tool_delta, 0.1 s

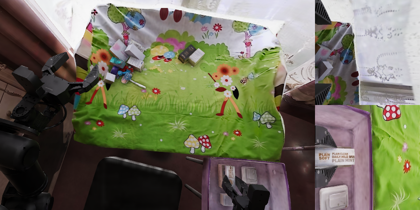R 312 769 -103, 4 87 50, 100 0 -8, 34. L -240 505 312, 36 26 90, 93 2 -38, 108. Camera 856, 1 96 28, 100 -1 0

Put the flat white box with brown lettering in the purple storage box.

R496499507500500500480
